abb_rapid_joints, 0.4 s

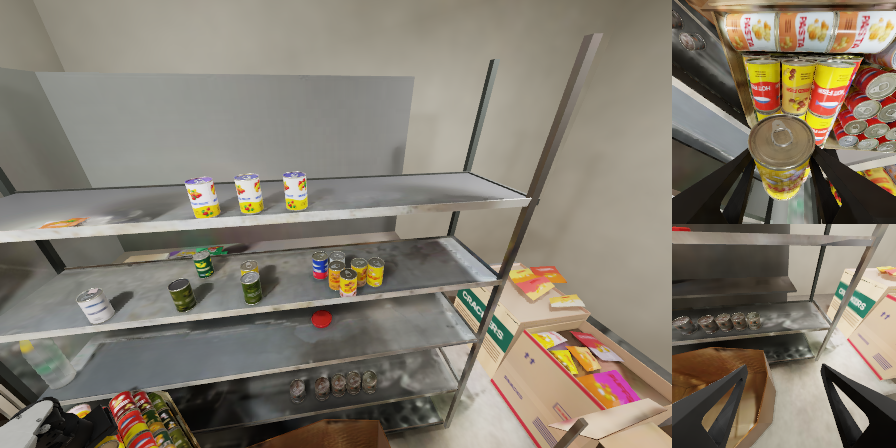R joints 15 -3 -1 62 -3 21 1, 438 -260 -422, 93 -1 -37, -1 -100 2, 89. L joints -23 55 13 -89 -57 -37 56, 408 649 -164, 21 8 -97, -81 58 -13, 58. Torso joints -115. Base. Camera 148 62 582, 89 1 -46, 1 -100 0
T_ROB_R: MoveAbsJ [15.3,-3.2,-0.8,62.2,-2.6,21.2,1.3], vmax, fine, tool0;
T_ROB_R: g_MoveTo 89.4;
T_ROB_L: MoveAbsJ [-23.3,55.3,13.0,-88.5,-57.3,-37.4,55.9], vmax, fine, tool0;
T_ROB_L: g_MoveTo 58.1;
Set_torso [-115.1];
Set_base [0.0,0.0,0.0];

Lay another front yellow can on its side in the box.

T_ROB_R: g_MoveTo 89.3;
T_ROB_L: MoveAbsJ [-24.7,55.7,14.5,-87.3,-61.7,-39.5,57.9], vmax, fine, tool0;
T_ROB_L: g_MoveTo 17.5;
